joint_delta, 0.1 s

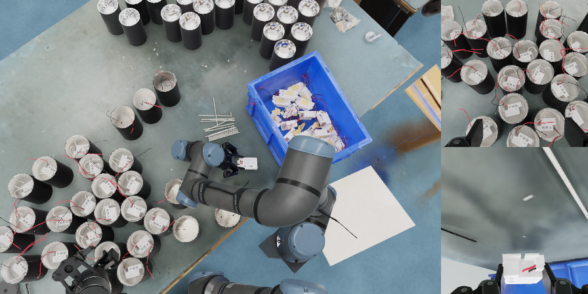R joints -63 -108 -116 -91 73 -17, 368 -279 57, -47 -56 -68, 77 -64 -1, 44. L joints -44 -53 -110 -86 71 41, 371 295 434, 47 2 -88, 2 -100 -2, 88. Camera 160 15 1482, 21 -19 -96, -66 -75 0

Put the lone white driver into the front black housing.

R491567488503510465460
